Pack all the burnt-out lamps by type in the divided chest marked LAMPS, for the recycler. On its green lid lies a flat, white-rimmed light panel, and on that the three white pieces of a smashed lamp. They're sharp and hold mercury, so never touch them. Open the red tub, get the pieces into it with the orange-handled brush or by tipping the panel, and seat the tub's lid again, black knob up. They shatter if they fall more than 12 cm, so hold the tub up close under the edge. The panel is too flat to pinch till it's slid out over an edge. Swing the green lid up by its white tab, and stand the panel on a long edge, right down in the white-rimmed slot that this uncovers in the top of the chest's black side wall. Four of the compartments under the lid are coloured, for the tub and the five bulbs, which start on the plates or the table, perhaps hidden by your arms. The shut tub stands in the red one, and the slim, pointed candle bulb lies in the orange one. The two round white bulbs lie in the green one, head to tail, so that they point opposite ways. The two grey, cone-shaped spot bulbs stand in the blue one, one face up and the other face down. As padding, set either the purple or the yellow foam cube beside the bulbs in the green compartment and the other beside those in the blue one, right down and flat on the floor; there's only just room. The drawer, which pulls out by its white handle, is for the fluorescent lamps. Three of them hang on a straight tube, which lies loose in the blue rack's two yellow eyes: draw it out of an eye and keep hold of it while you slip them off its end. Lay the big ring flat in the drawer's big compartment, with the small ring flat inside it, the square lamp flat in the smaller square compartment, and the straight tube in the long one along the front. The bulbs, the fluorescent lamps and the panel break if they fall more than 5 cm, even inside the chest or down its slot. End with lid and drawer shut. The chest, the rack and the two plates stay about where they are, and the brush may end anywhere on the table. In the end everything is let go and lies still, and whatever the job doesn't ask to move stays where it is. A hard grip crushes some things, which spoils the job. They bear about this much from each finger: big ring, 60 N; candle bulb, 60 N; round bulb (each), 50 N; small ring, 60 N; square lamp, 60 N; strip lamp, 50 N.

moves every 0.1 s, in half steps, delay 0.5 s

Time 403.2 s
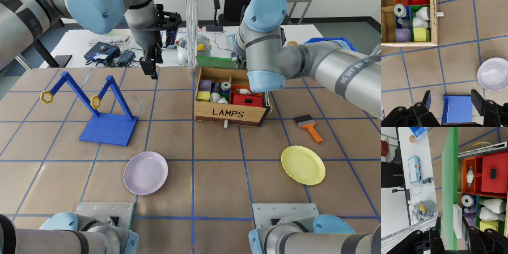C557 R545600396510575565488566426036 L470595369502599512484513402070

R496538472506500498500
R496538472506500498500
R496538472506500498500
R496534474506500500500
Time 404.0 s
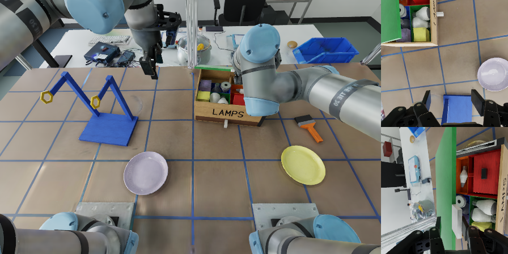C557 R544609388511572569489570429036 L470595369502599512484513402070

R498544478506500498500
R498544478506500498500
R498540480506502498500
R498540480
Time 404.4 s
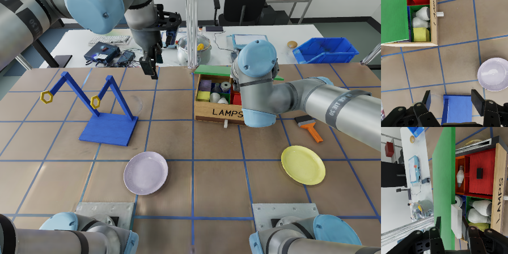C557 R544613385511570571489571431036 L470595369502599512484513402070

R498542482506500500500
R498544482
R498546484506500500500
R498546484506500500500
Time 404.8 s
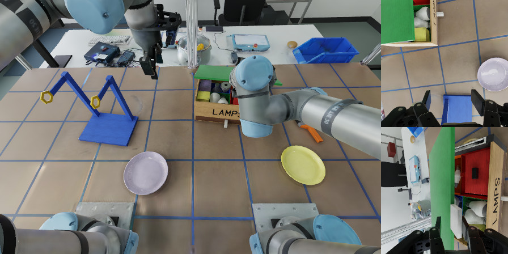C557 R543617383511568572489573432036 L470595369502599512484513402070

R498546484506500498500
R498542486
R498542486506500498500
R498544488
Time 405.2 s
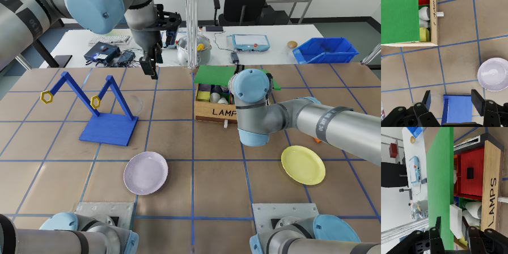C557 R543622381512567574490574434036 L470595369502599512484513402070

R498546488506500500500
R498546488506500500500
R498548488506500500500
R498548488506500500500
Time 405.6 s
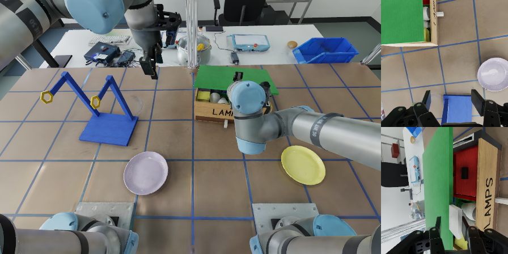C557 R543628379512565575490576436036 L470595369502599512484513402070

R498542490
R498544492506500498500
R500544494
R500546494506500498500
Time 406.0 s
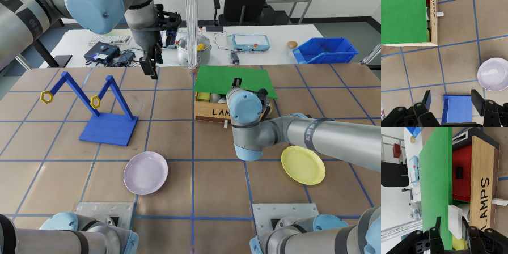C557 R542633378512563577490577438036 L470595369502599512484513402070

R500548494506500498500
R500546494
R500546494506500500500
R498546492
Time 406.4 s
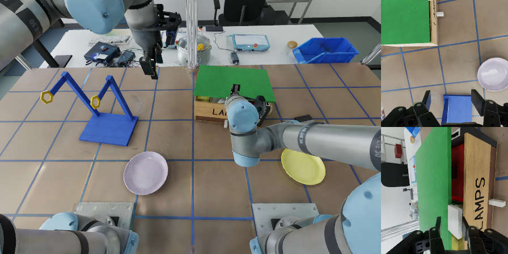C557 R542639376512561578490579440036 L470595369502599512484513402070

R498542492
R495508462
R491474434
R497430424502500500511
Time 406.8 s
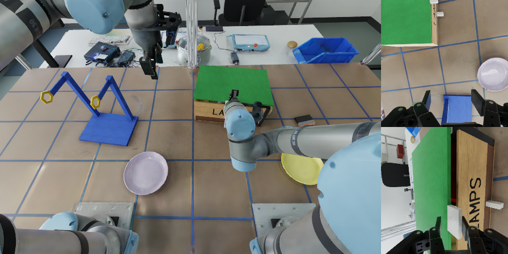C557 R542645376513559580491581441036 L470595369502599512484513402070

R501396424502500500511
R509374434502500500522
R515360442500500500522
R519354446500500500524
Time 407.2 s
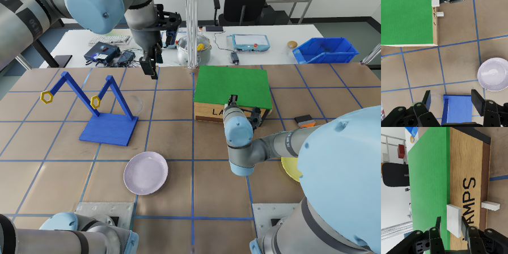C557 R542649374513558580491581443036 L470595369502599512484513402070

R521350450500500500523
R515384462500500500513
R512420474500500500511
R506454484
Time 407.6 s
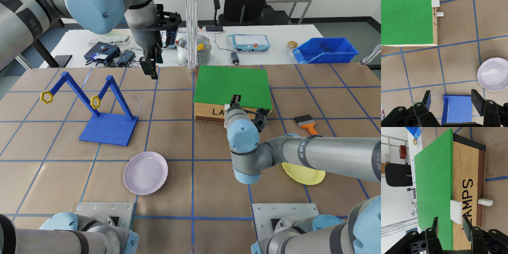C557 R541640366513558581491582443046 L470595369502599512484512402070

R504476492
R502488498
R500492500
R500496500
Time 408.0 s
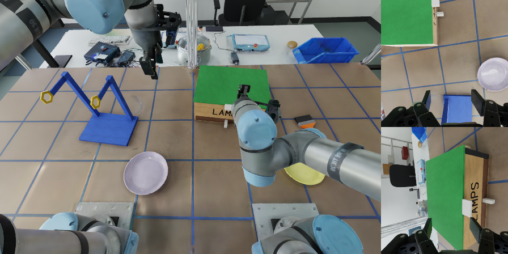C557 R543623360513558581491582443068 L470595369502599512484512402070

hold
hold
hold
hold
